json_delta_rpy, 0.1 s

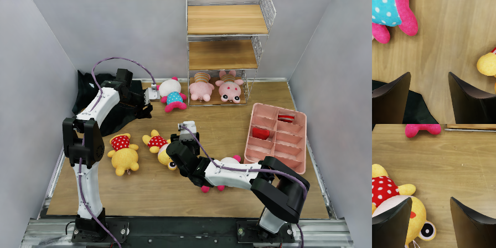R 322 -12 124, 93 9 -35, 9 -100 -2, 54. L 496 150 96, 20 -66 -73, -98 -13 -14, 54. Camera -97 -38 907, 54 2 -84, 0 -100 -2

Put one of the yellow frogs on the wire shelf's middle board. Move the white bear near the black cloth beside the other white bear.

{"right": {"position": {"x": -21.3, "y": 11.6, "z": -2.2}, "rotation": {"roll": 0.0, "pitch": 0.7, "yaw": 3.3}}, "left": {"position": {"x": 17.3, "y": -2.2, "z": -6.0}, "rotation": {"roll": -3.6, "pitch": 0.7, "yaw": 5.2}, "grip": 0.67}}
